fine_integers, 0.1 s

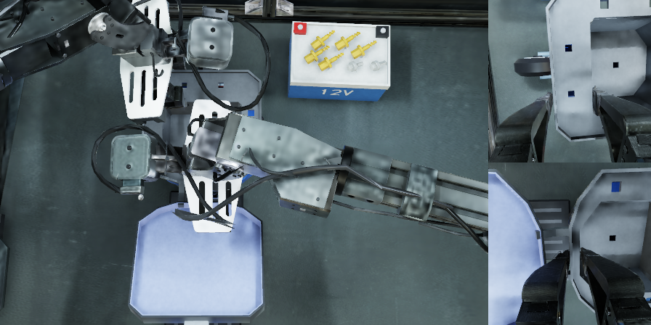R 129 76 137, 1 24 -97, 100 2 1, 11. L 253 111 142, -2 -33 -94, -100 -1 3, 43. Camera 9 18 883, 19 1 -98, 2 -100 -1
12862,7603,13741,-20792,-21182,-2586,1102,25296,11150,14201,20450,-20134,3211,4278

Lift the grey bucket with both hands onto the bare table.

13050,7670,15754,-20707,-20908,-2952,0,25507,10874,15794,20338,-20097,3659,3044
